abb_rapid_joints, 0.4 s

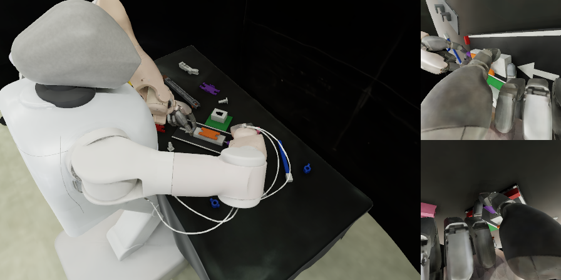R joints 88 -37 -36 79 -108 -12 6, 478 -101 16, 9 9 -99, -75 -65 -13, 1, tips -38 -92 192, -37 -97 190, -22 -78 97, -3 -80 91, 16 -85 80. L joints 100 -31 -49 109 -4 -47 -20, 370 53 31, -4 -66 -75, 57 61 -55, 26, tips -43 79 195, -42 114 195, -25 78 97, -3 80 93, 15 86 83. Camera -18 -594 950, 36 49 -79, 80 -61 -1
T_ROB_R: MoveAbsJ [88.5,-36.6,-35.9,78.5,-108.2,-12.2,5.7], vmax, fine, tool0;
T_ROB_R: g_MoveTo 1.3;
T_ROB_R: Set_thumb [-37.7,-91.7,191.9];
T_ROB_R: Set_index [-37.0,-97.4,189.9];
T_ROB_R: Set_middle [-21.8,-78.3,97.3];
T_ROB_R: Set_ring [-2.6,-79.6,90.7];
T_ROB_R: Set_little [15.7,-85.5,80.2];
T_ROB_L: MoveAbsJ [100.2,-30.8,-48.6,109.5,-3.6,-47.0,-19.6], vmax, fine, tool0;
T_ROB_L: g_MoveTo 25.7;
T_ROB_L: Set_thumb [-43.0,79.4,194.9];
T_ROB_L: Set_index [-41.7,113.5,195.2];
T_ROB_L: Set_middle [-24.6,78.4,97.4];
T_ROB_L: Set_ring [-2.9,80.1,93.4];
T_ROB_L: Set_little [15.0,85.5,82.9];

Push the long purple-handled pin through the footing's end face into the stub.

T_ROB_R: MoveAbsJ [88.5,-36.4,-35.9,79.6,-108.3,-11.7,4.7], vmax, fine, tool0;
T_ROB_R: g_MoveTo 2.8;
T_ROB_L: g_MoveTo 28.0;
T_ROB_L: Set_thumb [-42.9,79.5,194.8];
T_ROB_L: Set_index [-41.6,113.1,195.0];
